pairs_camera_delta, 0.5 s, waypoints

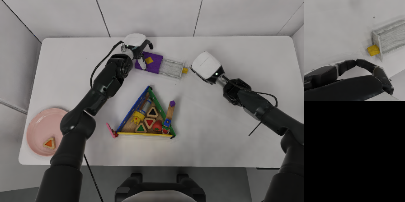R 192 -123 893, 3 -1 100, -80 -60 2, 0, tips -8 145 164, -6 165 164, -14 119 104, -35 126 109, -55 129 107. L -17 -186 899, 34 38 86, 29 -91 29, 89, tips 4 95 177, 3 207 170, 10 120 106, 31 124 110, 49 127 105. Camera 849, -3 -32 -95

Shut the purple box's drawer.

R: position x=-1 y=+0 z=+0 rotation rx=+0.2 ry=-0.1 rz=+0.0 thumb thumb_x=+0 thumb_y=-1 thumb_z=+0 index index_x=+0 index_y=-1 index_z=+0 | L: position x=+3 y=+13 z=+29 rotation rx=-0.5 ry=+0.7 rz=-0.2 grip=+7 thumb thumb_x=+0 thumb_y=+0 thumb_z=+0 index index_x=+0 index_y=+0 index_z=+0
